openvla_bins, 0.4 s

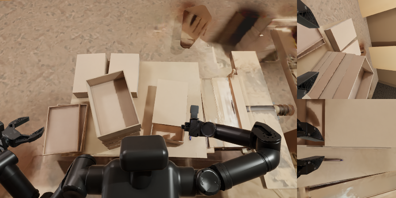R 260 192 1229, 4 17 98, 99 11 -6, 39. L -567 119 952, 43 -41 80, 86 45 -23, 103. Camera 1341, -1 -41 -91

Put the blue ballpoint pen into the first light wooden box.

138 128 127 134 128 127 62 128 128 128 128 128 128 255
